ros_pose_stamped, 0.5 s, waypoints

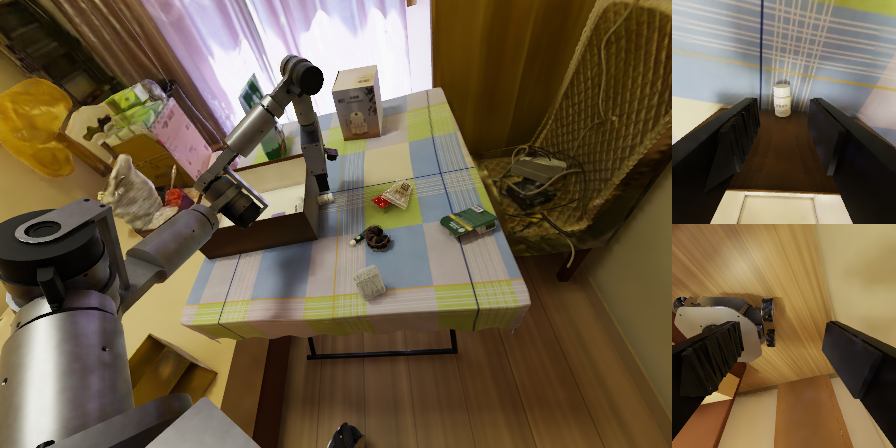R 439 -445 -1, -30 2 -95, 1 -100 -2, 72. L 716 495 85, -7 8 -99, -79 -61 0, 44. Base. Head 35 55. Camera 291 27 596, 44 51 -74, 50 -82 -27
right_pose: {position: {x: 0.4390, y: -0.4449, z: -0.0012}, orientation: {x: -0.988, y: -0.008, z: 0.152, w: 0.009}}
right_gripper: {position: 0.0719}
left_pose: {position: {x: 0.7159, y: 0.4953, z: 0.0852}, orientation: {x: -0.896, y: 0.441, z: 0.047, w: 0.021}}
left_gripper: {position: 0.0437}
base: {forward: 0.0000, left: 0.0000, turn_left: 0.000}
head: {pan: 0.605, tilt: 0.952}

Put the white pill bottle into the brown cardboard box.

right_pose: {position: {x: 0.4390, y: -0.4449, z: -0.0012}, orientation: {x: -0.988, y: -0.009, z: 0.152, w: 0.009}}
left_pose: {position: {x: 0.7162, y: 0.5018, z: 0.0173}, orientation: {x: -0.905, y: 0.421, z: 0.057, w: 0.025}}
left_gripper: {position: 0.0434}
base: {forward: 0.0000, left: 0.0000, turn_left: -0.001}
head: {pan: 0.604, tilt: 0.952}
